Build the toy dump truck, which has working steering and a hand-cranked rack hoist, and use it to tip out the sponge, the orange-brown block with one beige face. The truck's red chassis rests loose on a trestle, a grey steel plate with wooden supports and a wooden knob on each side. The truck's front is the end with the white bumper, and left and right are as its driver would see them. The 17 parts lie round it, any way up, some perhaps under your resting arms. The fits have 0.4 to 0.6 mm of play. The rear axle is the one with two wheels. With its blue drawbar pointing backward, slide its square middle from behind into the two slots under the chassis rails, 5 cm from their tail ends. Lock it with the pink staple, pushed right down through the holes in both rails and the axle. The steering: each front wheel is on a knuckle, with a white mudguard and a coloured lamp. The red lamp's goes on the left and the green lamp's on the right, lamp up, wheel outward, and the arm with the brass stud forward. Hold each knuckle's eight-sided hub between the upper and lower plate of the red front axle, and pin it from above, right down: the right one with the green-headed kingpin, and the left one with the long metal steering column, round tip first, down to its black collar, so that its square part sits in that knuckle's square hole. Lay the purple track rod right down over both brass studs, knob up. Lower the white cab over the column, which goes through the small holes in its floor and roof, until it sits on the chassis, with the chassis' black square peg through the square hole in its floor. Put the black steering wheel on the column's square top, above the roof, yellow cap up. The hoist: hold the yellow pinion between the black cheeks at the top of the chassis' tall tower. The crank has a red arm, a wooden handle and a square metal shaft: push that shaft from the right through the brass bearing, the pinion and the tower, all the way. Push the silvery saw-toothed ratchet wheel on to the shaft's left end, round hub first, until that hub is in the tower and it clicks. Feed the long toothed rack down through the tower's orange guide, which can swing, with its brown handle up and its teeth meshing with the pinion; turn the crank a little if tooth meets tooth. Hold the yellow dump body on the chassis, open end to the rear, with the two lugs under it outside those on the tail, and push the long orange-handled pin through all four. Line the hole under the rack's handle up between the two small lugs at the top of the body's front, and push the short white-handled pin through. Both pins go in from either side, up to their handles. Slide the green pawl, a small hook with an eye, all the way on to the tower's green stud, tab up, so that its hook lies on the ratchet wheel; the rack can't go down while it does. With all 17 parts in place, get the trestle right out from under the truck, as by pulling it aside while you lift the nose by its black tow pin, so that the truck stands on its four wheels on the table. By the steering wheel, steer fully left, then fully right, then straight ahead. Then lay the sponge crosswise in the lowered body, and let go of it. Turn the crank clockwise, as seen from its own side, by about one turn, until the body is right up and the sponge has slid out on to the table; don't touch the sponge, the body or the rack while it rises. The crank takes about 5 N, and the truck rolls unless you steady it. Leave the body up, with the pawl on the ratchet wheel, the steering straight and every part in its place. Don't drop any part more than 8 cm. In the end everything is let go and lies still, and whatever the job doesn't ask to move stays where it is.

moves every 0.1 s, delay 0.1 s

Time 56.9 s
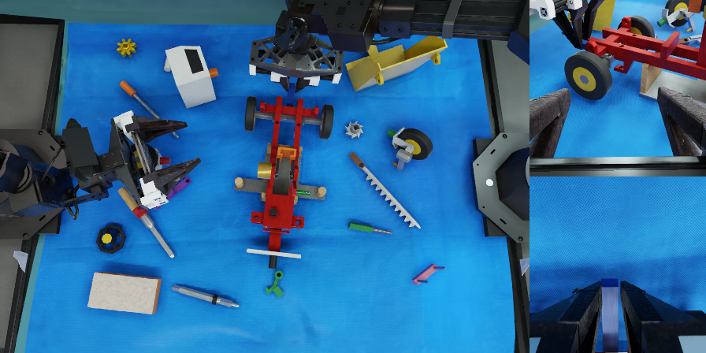C576 R512655333499600500600501490011 L471640298592498538538498408062

R500500495
R500500496
R500501496
R499500495
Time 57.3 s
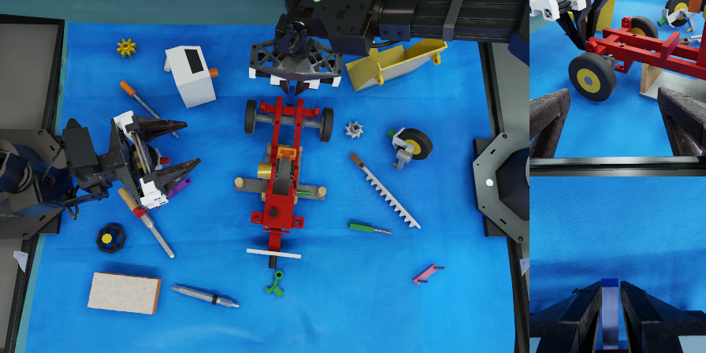C576 R513655332500600500599500490011 L471640298592498538538498408062

R499500492
R498499491
R498500489
R498500488
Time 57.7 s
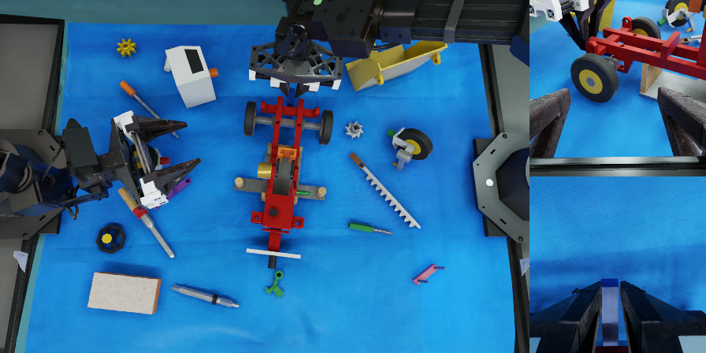C576 R512655331499600500599501489011 L471640298592498538538498408062

R499500493
R500500497
hold
hold
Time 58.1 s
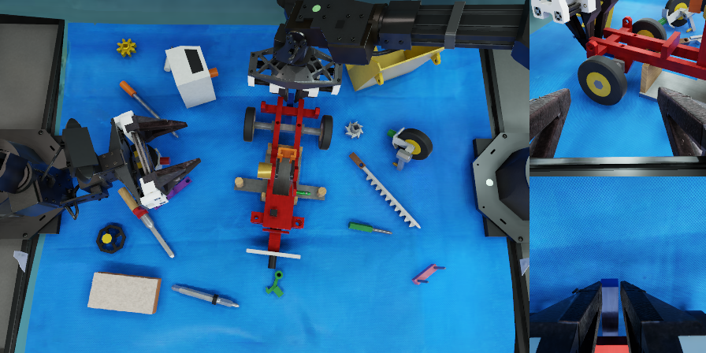C576 R512655329499600500599501490011 L471639298592498538538498408062

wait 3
R500500499500499500514 L501496501493498497500
R499499499500499500512 L503490502486495494500
R500501499500500500509 L505488502482494492500
L507486501480494491500
R500490502 L507487501480494491500
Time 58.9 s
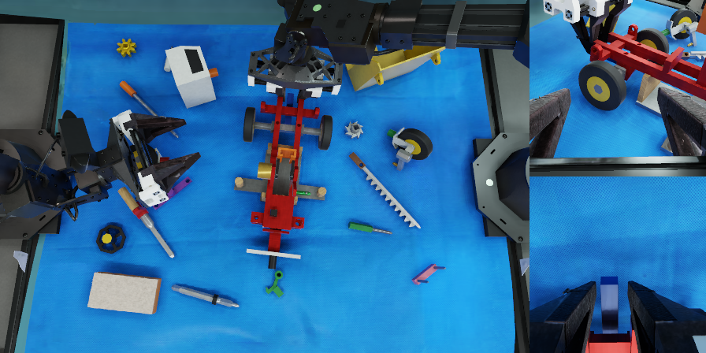C576 R512655328499600500599501490022 L472637299590499544543482412062

R501478505 L507487501480494491500
R503466501500497501500 L507488500481495491500
R504458499501495502500 L507489500482495492500
R503463498501495503500 L506491499486497493500
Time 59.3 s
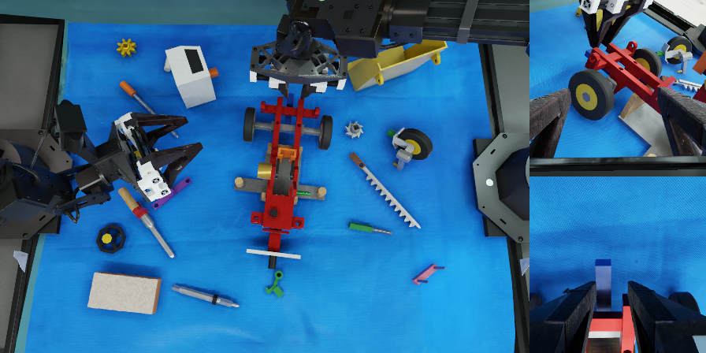C576 R513648327500600499600500492022 L473633300586501551546457422062

R508472489502490503500 L506492498486497493500
R513478480502485503500 L507491499484496493500
R514486480501487501500 L507492498487497494500
R517490478501486501500 L507492498486497493500
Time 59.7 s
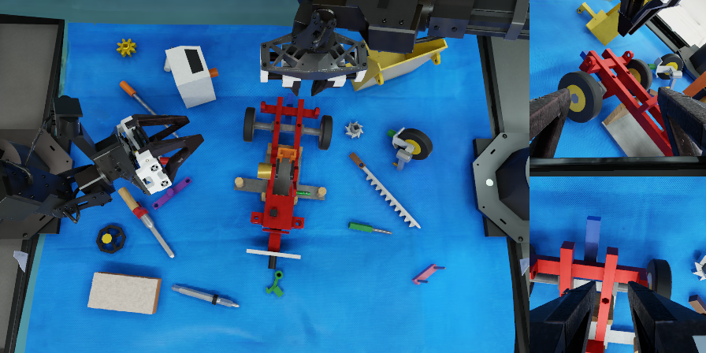C576 R517637322496600500600504505022 L474630300583504555547441434062

R520492476502483501500 L507491499484497492500
R515495482501487501500 L507492498487498494500
R515497479501486500500 L507491499486497493500
R519498476501483500500 L507490500483496492500
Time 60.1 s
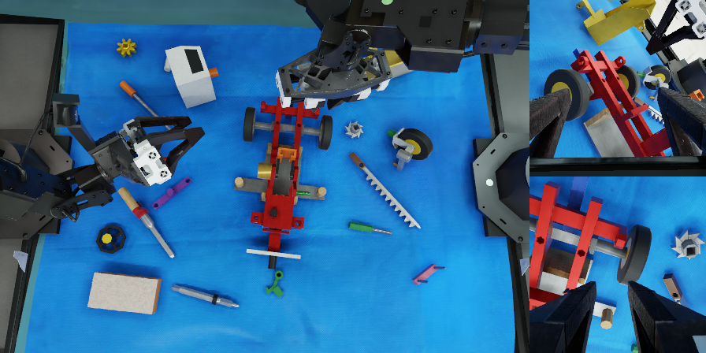C576 R522634313494600500597506524022 L474628301581507558545428447062

R522499471502480500500 L508489500481495491500
R523501469502479500500 L508489500480495491500
R523505470502479499507 L508489500480495491500
R522506471501479499507 L509489500480495490500
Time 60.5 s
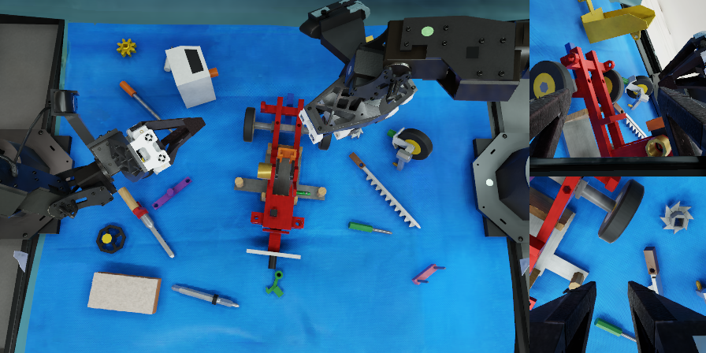C576 R530632302493600500588506547023 L475625302578513561540414468062

R521507472501479499509 L509489500480495490500
R520507473502479500505 L508488501480495490500
R520507472502478500506 L508488503480495490500
R519508474502478500500 L508489503480494490500
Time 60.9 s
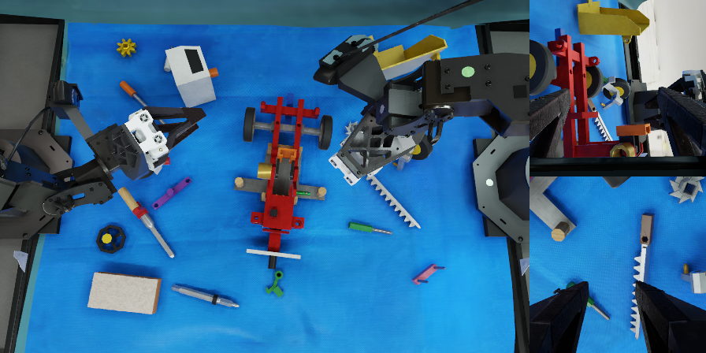C576 R538632291492600499572507569033 L477622302576520562531405493062

R519508474501479500507 L508489503480494490500
R519508475501479499505 L509489502479495490500
R518508476502479500508 L509488503479495490500
R518508475502479500506 L509488503480494490500
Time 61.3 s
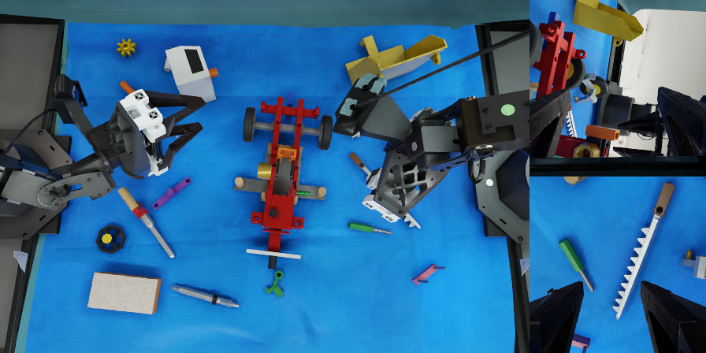C576 R545633281490599498551507586041 L478619303574527561520404519062

R517508475502479500507 L509488503480494490500
R516508476502479500505 L509488502480495490500
R516509477502479500506 L509488503480495490500
R516510478502478500500 L509488503480494490500
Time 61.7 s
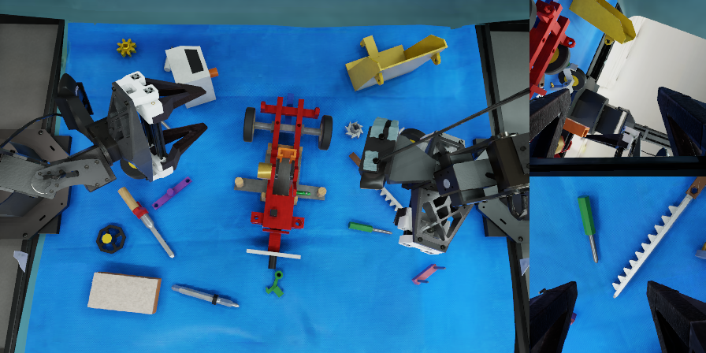C576 R552633271488599497526507596050 L479617304573534559507410543062

R515511478502479499505 L509487502480494490500
R516513478502479498500 L509487502480494489500
R516514477502479498506 L509487503480495489500
R516515477502478498505 L509487503481495489500
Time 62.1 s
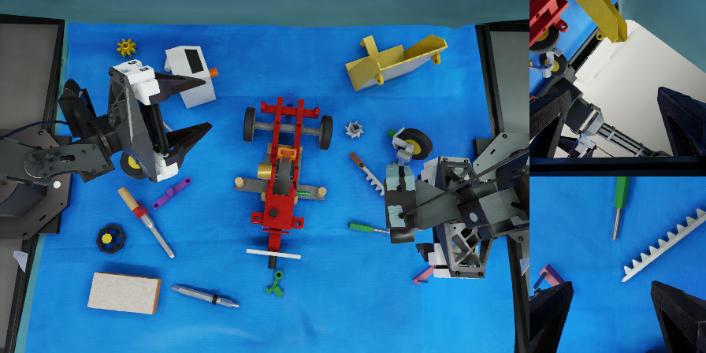C576 R559635262488599494499505600056 L480614305573540555494424564062

R515517478503479497505 L509486503481494489500
R515518478503479496500 L510487502480494489500
R514519479504480496500 L510487503481495490500
R513520482504483495500 L509488503484496491500
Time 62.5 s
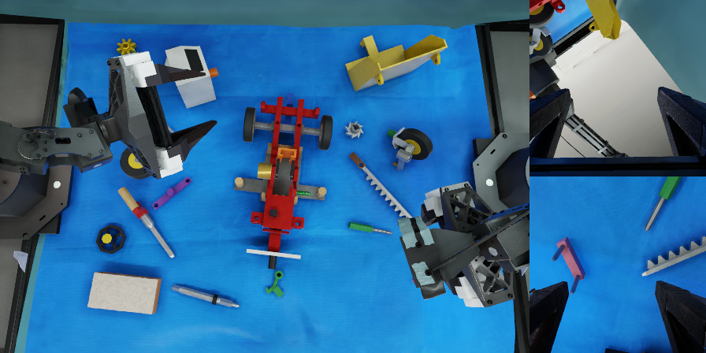C576 R565638254489599493473504596062 L481612306574545551481442579062

R511519486504486495500 L508488503487496492500
R509518490504489495500 L508489501489497493500
R506516493503491496500 L508489501491497493500
R504515494503493496500 L508489502493498494500
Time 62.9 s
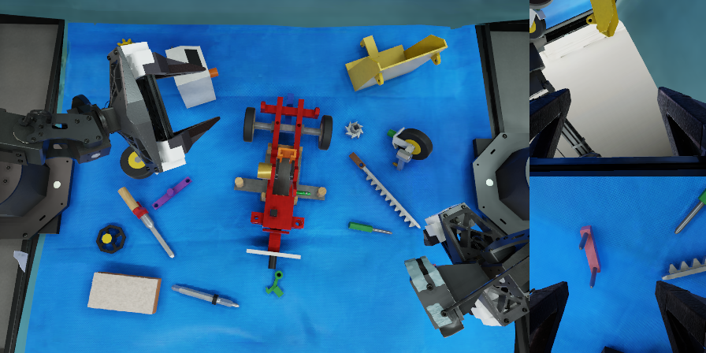C576 R569641248493600494457502590062 L482611307574547547473456586062

R504514496503494496500 L507489502494498495500
R505514496503495496500 L507490502494499495500
R504513496503495496500 L507490501494499495500
R504514496503495496500 L507489502494498495500
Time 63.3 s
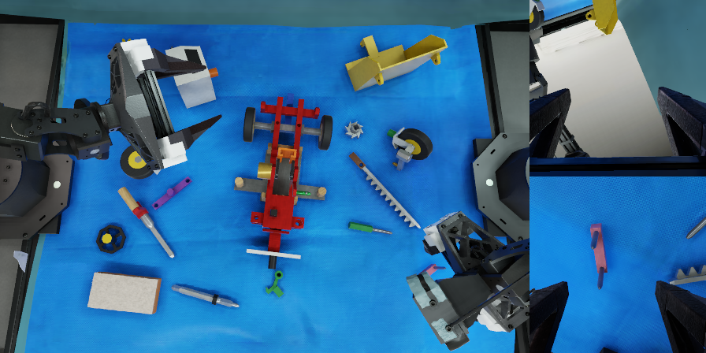C576 R570643246495600495450502587062 L482610307575548545470463588062

R503512497503496497500 L507490501496499496500
R501510499502498497500 L506491501498499496500
R500509501502500497500 L506492501499499497500
R499508502 L506492501
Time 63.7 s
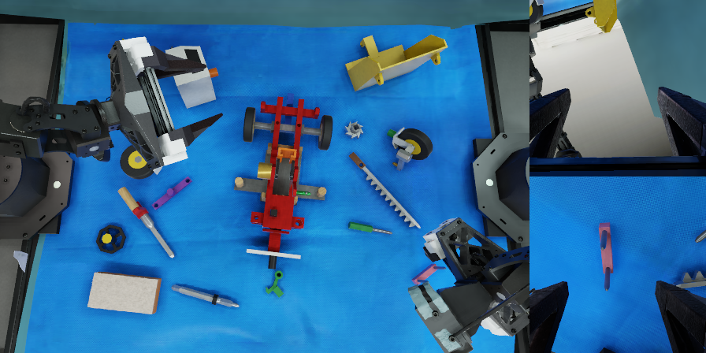C576 R571644245496600495446502584062 L482610307576548545468467589062

R500508502 L506492500
R500508502 L505494500
R499506502 L503497501
R499503501 L502500501
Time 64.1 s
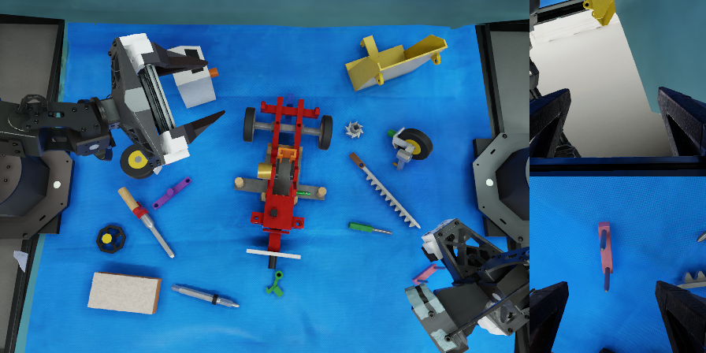C576 R572645245498600497446502584062 L483608307576547545467468589062

hold
hold
R501508497501497499500 L502498501493499497500
R504515493502494497500 L503496501486497493500
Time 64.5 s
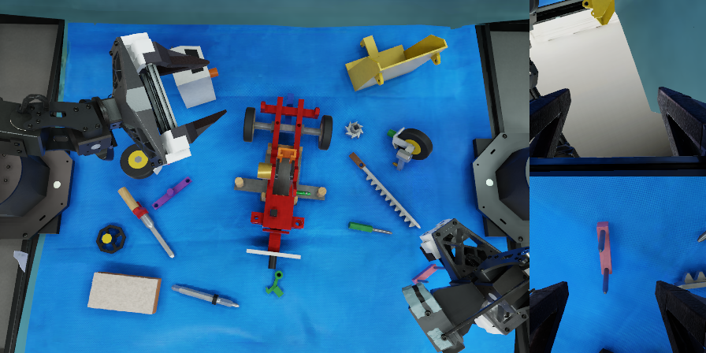C576 R572646245499600497446501584062 L484608307577547544467469589062

R504517494502494497500 L503494502481495491500
R504514496501496499500 L503491501480495490500
R503508498 L503490501480495490500
R503504499 L503490502480494489500
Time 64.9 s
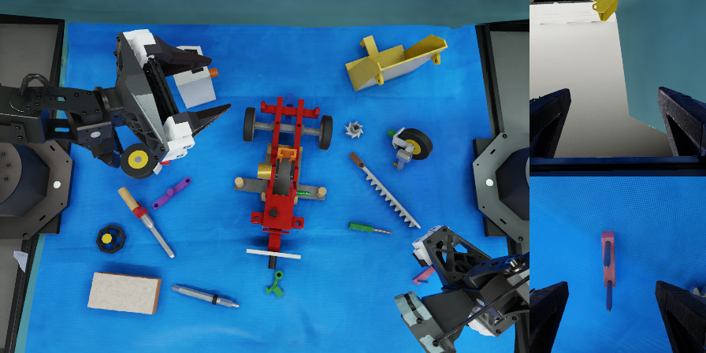C576 R572651244500600499443501582062 L485607308579548539460492591062

R503502499 L503490502480494489500
R504501500 L503489500480495489500
R504501500 L503489501480495489500
R504501500 L503488501479495489500
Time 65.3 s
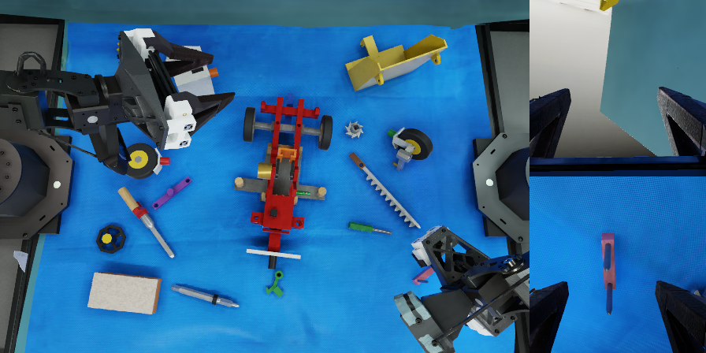C576 R572652244500600498443501582062 L486605310582547533454519587062

R503501500 L503488501479495489500
L503488500479495488500
L503488500479495488500
L503488500479495488500
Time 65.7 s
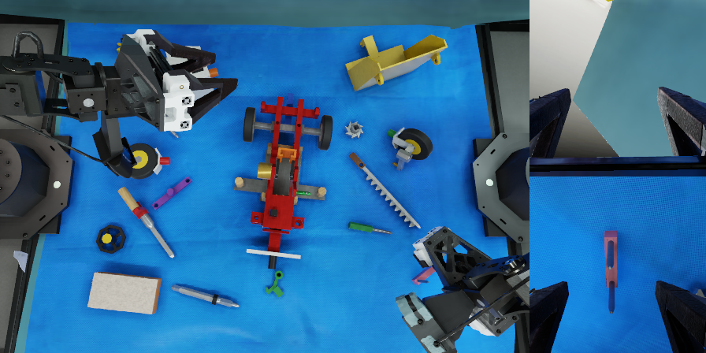C576 R572652244501600499442501582062 L487603311585544528452545576062

L503488501479495489500
L503487501479495488500
L504488501479495488500
L504488500479496488500
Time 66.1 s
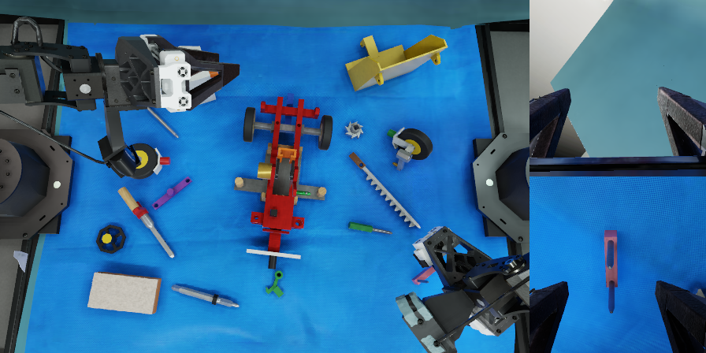C576 R573652244501600499442501582062 L488601312589540523455567559062

L504489500479496488500
L504490501479496488500
L504492501479495489500
L504493501478495489500
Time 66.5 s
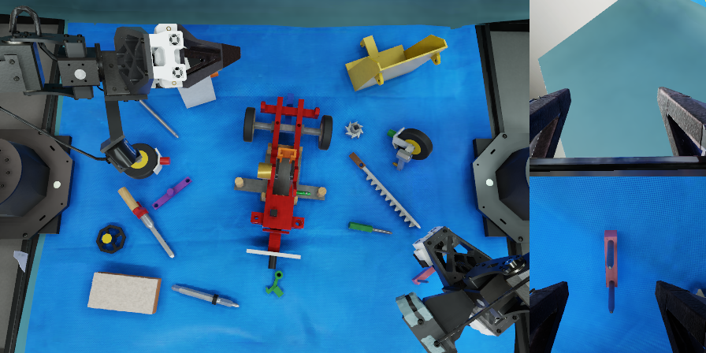C576 R573652244501600499442501582062 L489598313593533519462584539062

L504494500478496489500
L504495501478496489500
L504497502478496489500
L503498501478496490500
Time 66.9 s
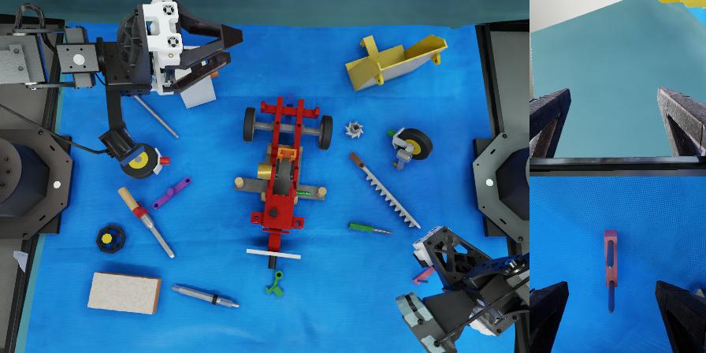C576 R573652244501600499442501582062 L491595313595525517473595515062

L503499501477496490500
L502499501477497490500
L503498501478497489500
L502499502478497490500
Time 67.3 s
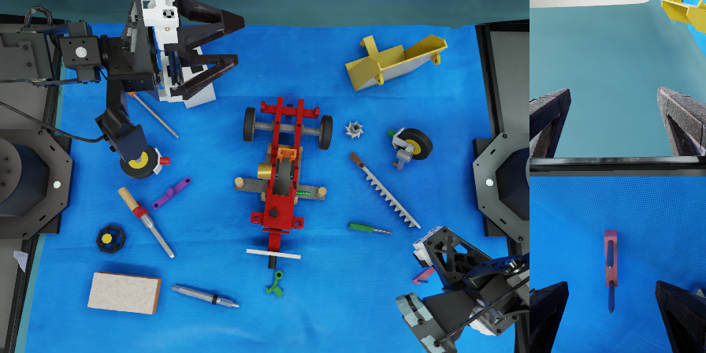C576 R573652244501600499442501582062 L492594314597516515485598490062

L502499502478497490500
L502499503478497490500
L503499502478497489500
L503499501478497489500
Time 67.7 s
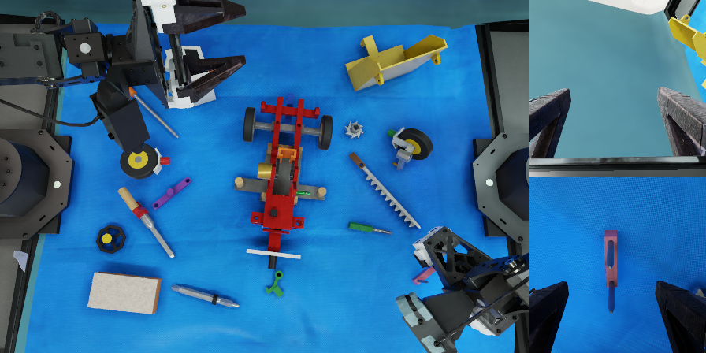C576 R573652244501600499442501582062 L494593315598508516498594466062

L502499501478498489500
L502499500478498489500
L503500500479498489500
L503500500479498489500
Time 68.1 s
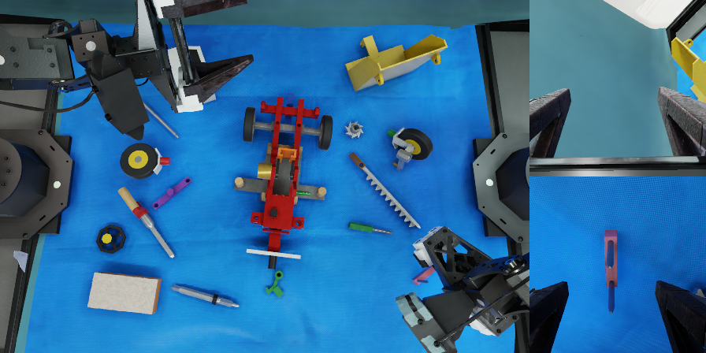C576 R573652244501600499442501582062 L495592316598499518511582444062

L501501498486499493500
L500502496493500497500
L499503495497501499500
L499504494
